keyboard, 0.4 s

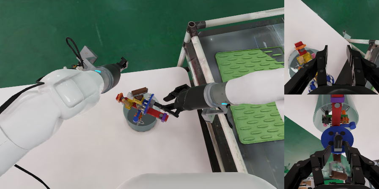R 79 768 298, -50 84 22, -42 -1 -91, 27. L -74 712 403, 14 80 58, 62 -53 58, 36. Camera 1037, 0 92 40, 100 0 0

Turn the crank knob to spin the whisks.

R> x1 L> d12 r8 s28 k6 q11 l9
